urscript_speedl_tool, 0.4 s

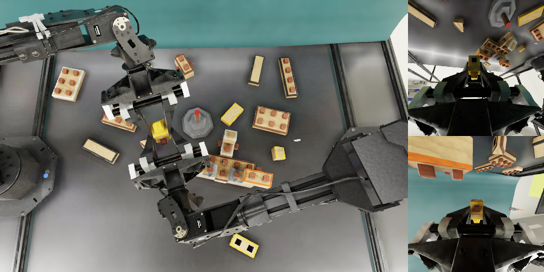R -84 531 168, -29 27 92, -95 2 -31, 30. L -86 505 176, 17 85 -49, 95 -1 31, 30. Camera 704, 1 96 29, 100 -1 0

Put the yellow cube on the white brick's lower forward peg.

speedl(in_tool([0.012, -0.001, 0.004, 0.01, 0.01, -0.02]), a=5) # right
rq_move(255) # right
speedl(in_tool([0.001, 0.002, 0.002, -0.01, -0.02, -0.01]), a=5) # left
rq_move(43) # left
